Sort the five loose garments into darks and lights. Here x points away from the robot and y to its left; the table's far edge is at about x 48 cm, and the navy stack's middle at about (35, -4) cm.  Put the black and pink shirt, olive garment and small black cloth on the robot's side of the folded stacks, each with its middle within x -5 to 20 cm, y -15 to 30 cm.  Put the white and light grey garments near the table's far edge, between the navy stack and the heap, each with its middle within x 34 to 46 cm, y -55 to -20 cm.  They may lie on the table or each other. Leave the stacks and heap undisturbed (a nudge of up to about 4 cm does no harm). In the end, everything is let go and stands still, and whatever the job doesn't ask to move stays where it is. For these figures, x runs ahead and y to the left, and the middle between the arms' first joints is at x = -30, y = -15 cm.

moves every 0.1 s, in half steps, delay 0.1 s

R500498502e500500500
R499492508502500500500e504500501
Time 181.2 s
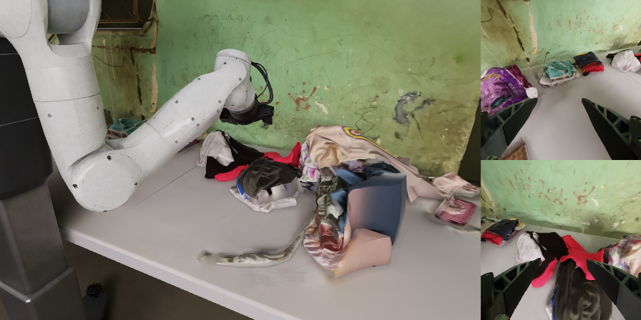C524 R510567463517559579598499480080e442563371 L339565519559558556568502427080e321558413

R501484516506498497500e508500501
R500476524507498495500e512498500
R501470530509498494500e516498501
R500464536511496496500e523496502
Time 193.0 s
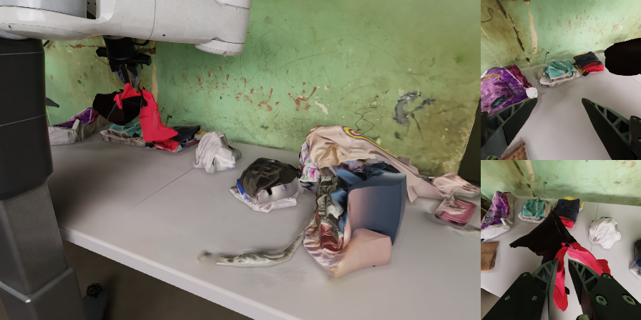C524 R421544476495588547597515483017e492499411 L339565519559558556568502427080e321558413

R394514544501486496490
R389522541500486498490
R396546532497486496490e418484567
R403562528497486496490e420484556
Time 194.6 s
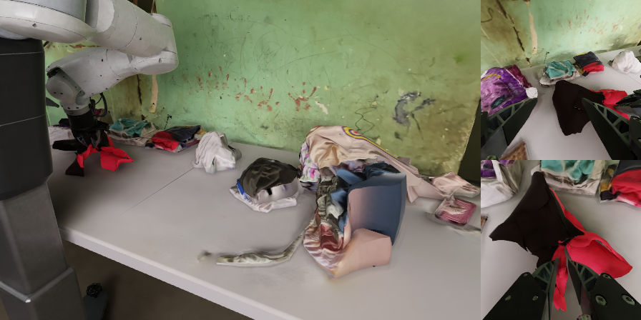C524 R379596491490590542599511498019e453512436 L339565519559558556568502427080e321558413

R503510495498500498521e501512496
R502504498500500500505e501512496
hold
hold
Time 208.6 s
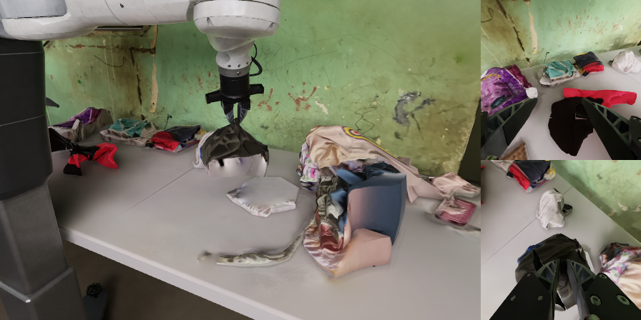C524 R500564452501591540596488527010e503491349 L339565519559558556568502427080e321558413

R503492506
R501492506
R501494504
R501496504
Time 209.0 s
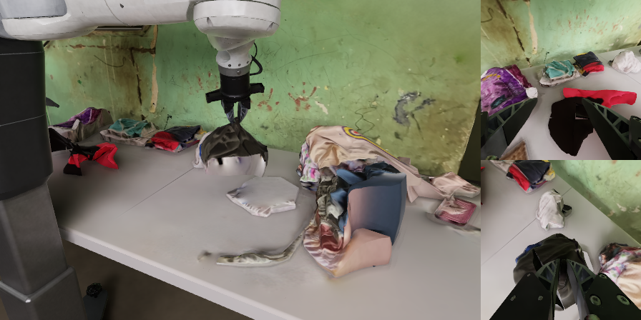C524 R500563452501591541596487527010e503491349 L339565519559558556568502427080e321558413

hold
hold
hold
hold
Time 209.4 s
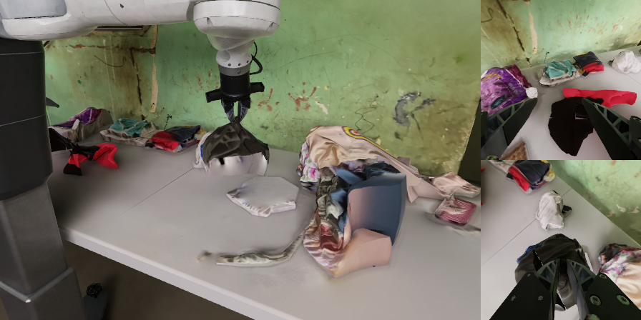C524 R501563452501591541596487527010e503491349 L339565519559558556568502427080e321558413

hold
hold
hold
hold
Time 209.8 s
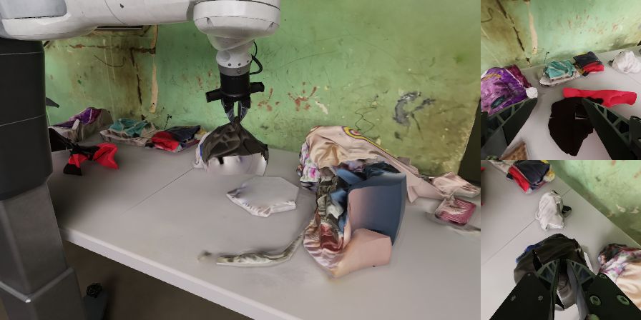C524 R501563453501591541596487526010e503491349 L339565519559558556568502427080e321558413

hold
hold
hold
hold
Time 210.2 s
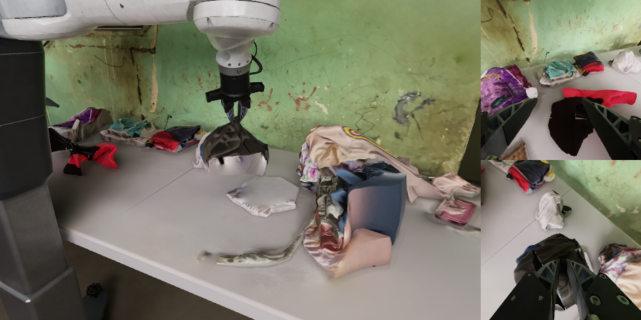C524 R501563453501591541596487527010e503491349 L339565519559558556568502427080e321558413

hold
hold
hold
hold
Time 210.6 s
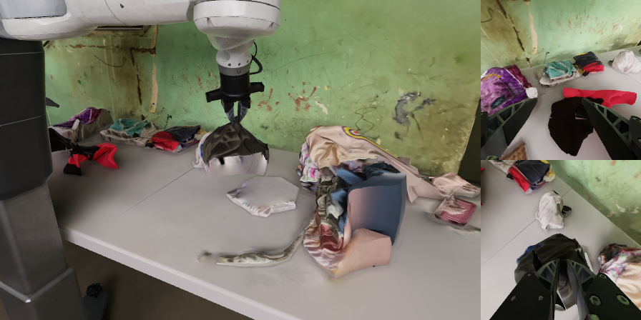C524 R501563453501591541596487527010e503491349 L339565519559558556568502427080e321558413

hold
hold
hold
hold
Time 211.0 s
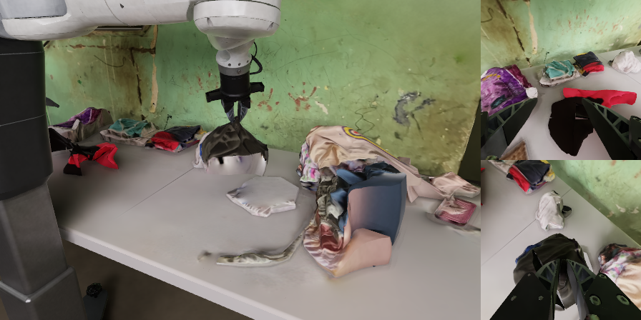C524 R501563453501591541596487527010e503491349 L339565519559558556568502427080e321558413

hold
hold
hold
hold
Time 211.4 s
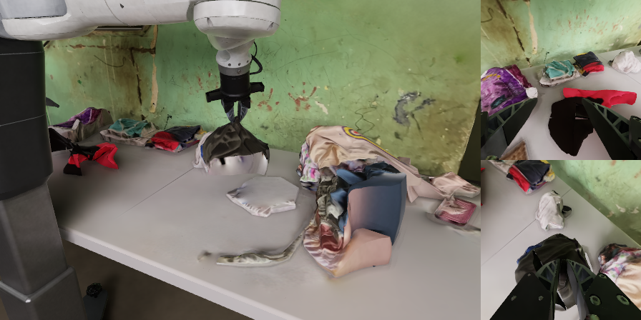C524 R501563453501591541596487527010e503491349 L339565519559558556568502427080e321558413

hold
hold
hold
hold
